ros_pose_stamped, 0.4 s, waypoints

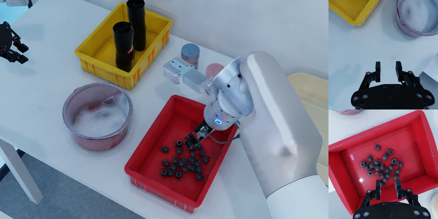R 457 -95 124, 9 31 -95, 96 -28 0, 28. L 424 348 182, 32 -37 -87, -77 -64 -1, 28. Camera 33 -265 853, 50 30 -81, 51 -86 0
right_pose: {position: {x: 0.4568, y: -0.0948, z: 0.1237}, orientation: {x: -0.791, y: -0.590, z: -0.131, w: 0.100}}
right_gripper: {position: 0.0280}
left_pose: {position: {x: 0.4237, y: 0.3477, z: 0.1815}, orientation: {x: 0.877, y: -0.409, z: 0.231, w: 0.105}}
left_gripper: {position: 0.0275}

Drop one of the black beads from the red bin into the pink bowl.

right_pose: {position: {x: 0.4603, y: -0.0960, z: 0.1249}, orientation: {x: -0.788, y: -0.599, z: -0.116, w: 0.089}}
right_gripper: {position: 0.0274}
left_pose: {position: {x: 0.4242, y: 0.3560, z: 0.1834}, orientation: {x: 0.879, y: -0.411, z: 0.219, w: 0.103}}
left_gripper: {position: 0.0277}
